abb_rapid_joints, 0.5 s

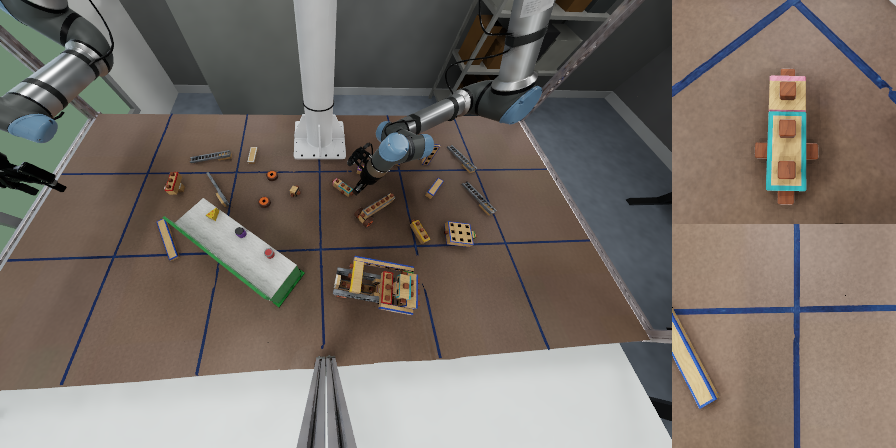R joints 96 -95 96 -95 141 -7, 453 -828 238, 3 12 -99, 1 -99 -12, 88. L joints -32 -115 -100 -104 -125 61, 354 164 69, -18 -19 -97, -75 67 1, 46. Camera 857 1 809, -41 7 -91, 6 100 5
T_ROB_R: MoveAbsJ [95.7,-94.6,96.2,-94.7,140.9,-7.2], vmax, fine, tool0;
T_ROB_R: g_MoveTo 87.8;
T_ROB_L: MoveAbsJ [-31.9,-114.9,-100.2,-104.5,-125.2,61.0], vmax, fine, tool0;
T_ROB_L: g_MoveTo 46.3;

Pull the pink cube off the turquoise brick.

T_ROB_L: MoveAbsJ [-31.5,-115.7,-99.4,-104.4,-125.0,61.4], vmax, fine, tool0;
T_ROB_L: g_MoveTo 46.7;
